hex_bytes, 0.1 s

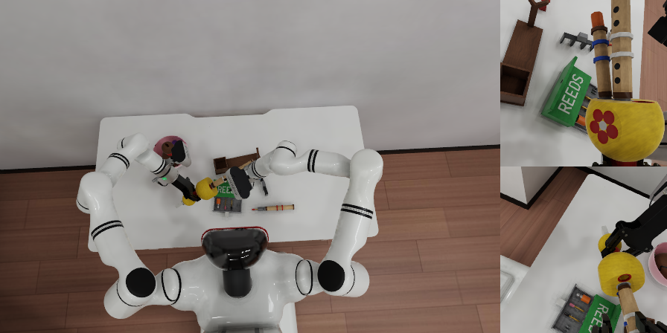R -71 1059 267, -49 87 0, -44 -25 86, 34. L -204 1138 244, 46 84 -28, 26 -43 -87, 30. Camera 1300, 0 95 30, 100 0 0

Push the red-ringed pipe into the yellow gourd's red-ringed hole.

7A67867E18097EE848762800800800800800800FFF
